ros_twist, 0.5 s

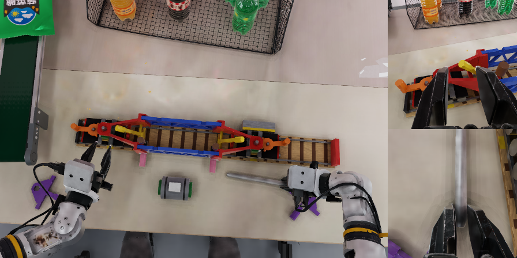R 235 -245 12, 7 60 -80, 99 -12 0, 11. L 282 171 138, 94 -21 -27, -23 -97 -6, 26. Camera 139 -29 850, 26 1 -97, 3 -100 0

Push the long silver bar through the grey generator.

right_twist: {linear: {x: -0.001, y: 0.003, z: 0.049}, angular: {x: 0.00, y: -0.01, z: 0.00}}
right_gripper: {position: 0.000}
left_twist: {linear: {x: 0.000, y: 0.000, z: 0.000}, angular: {x: 0.00, y: 0.00, z: 0.00}}
left_gripper: {position: 0.026}
